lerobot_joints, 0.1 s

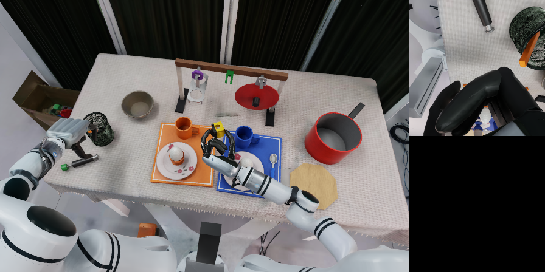R joints 11 -123 53 -68 158 49 -68, 382 15 156, 97 9 -22, -11 99 -6, 43, tips -24 96 120, -41 131 137, -37 79 86, -44 88 62, -63 86 55. L joints -29 -44 9 -127 51 62 26, 284 378 137, -1 -34 -94, 99 9 -5, 47, tips 7 89 122, 25 128 144, 24 83 82, 40 84 70, 57 81 61. Camera 5 1 834, 47 7 -88, 15 -99 0
{"right_j1.pos": 11.5, "right_j2.pos": -122.5, "right_j3.pos": 52.6, "right_j4.pos": -68.4, "right_j5.pos": 157.8, "right_j6.pos": 48.5, "right_j7.pos": -68.0, "right_grip.pos": 41, "right_thumb_x.pos": -24.4, "right_thumb_y.pos": 96.1, "right_thumb_z.pos": 120.3, "right_index_x.pos": -40.7, "right_index_y.pos": 130.8, "right_index_z.pos": 136.7, "right_middle_x.pos": -36.9, "right_middle_y.pos": 78.9, "right_middle_z.pos": 86.1, "right_ring_x.pos": -44.1, "right_ring_y.pos": 87.6, "right_ring_z.pos": 61.9, "right_little_x.pos": -63.3, "right_little_y.pos": 85.8, "right_little_z.pos": 54.7, "left_j1.pos": -29.1, "left_j2.pos": -43.7, "left_j3.pos": 9.2, "left_j4.pos": -126.8, "left_j5.pos": 51.4, "left_j6.pos": 61.8, "left_j7.pos": 26.4, "left_grip.pos": 46, "left_thumb_x.pos": 6.7, "left_thumb_y.pos": 88.9, "left_thumb_z.pos": 121.9, "left_index_x.pos": 25.1, "left_index_y.pos": 128.1, "left_index_z.pos": 143.5, "left_middle_x.pos": 24.2, "left_middle_y.pos": 83.2, "left_middle_z.pos": 81.8, "left_ring_x.pos": 39.9, "left_ring_y.pos": 83.9, "left_ring_z.pos": 69.8, "left_little_x.pos": 57.1, "left_little_y.pos": 81.4, "left_little_z.pos": 60.7}

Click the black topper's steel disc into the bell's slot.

{"right_j1.pos": 11.5, "right_j2.pos": -122.5, "right_j3.pos": 52.6, "right_j4.pos": -68.4, "right_j5.pos": 157.8, "right_j6.pos": 48.5, "right_j7.pos": -68.0, "right_grip.pos": 0, "right_thumb_x.pos": -24.5, "right_thumb_y.pos": 95.8, "right_thumb_z.pos": 120.6, "right_index_x.pos": -40.7, "right_index_y.pos": 130.8, "right_index_z.pos": 136.7, "right_middle_x.pos": -36.9, "right_middle_y.pos": 78.9, "right_middle_z.pos": 86.1, "right_ring_x.pos": -44.2, "right_ring_y.pos": 87.6, "right_ring_z.pos": 62.0, "right_little_x.pos": -63.3, "right_little_y.pos": 85.8, "right_little_z.pos": 54.8, "left_j1.pos": -28.4, "left_j2.pos": -48.6, "left_j3.pos": 8.0, "left_j4.pos": -127.6, "left_j5.pos": 40.3, "left_j6.pos": 69.4, "left_j7.pos": 30.7, "left_grip.pos": 44, "left_thumb_x.pos": 6.6, "left_thumb_y.pos": 89.5, "left_thumb_z.pos": 121.2, "left_index_x.pos": 25.1, "left_index_y.pos": 128.5, "left_index_z.pos": 143.6, "left_middle_x.pos": 24.1, "left_middle_y.pos": 83.2, "left_middle_z.pos": 81.6, "left_ring_x.pos": 39.9, "left_ring_y.pos": 83.9, "left_ring_z.pos": 69.9, "left_little_x.pos": 57.1, "left_little_y.pos": 81.4, "left_little_z.pos": 60.8}
